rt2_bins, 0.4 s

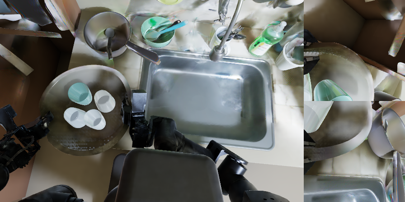R 342 139 187, 66 33 -67, 20 -94 -27, 20. L 240 448 209, 68 6 -73, 36 -90 26, 17. Camera 138 31 985, 27 2 -96, 12 -99 2

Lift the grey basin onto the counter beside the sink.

0 124 126 131 128 128 128 126 124 127 132 129 128 129 126
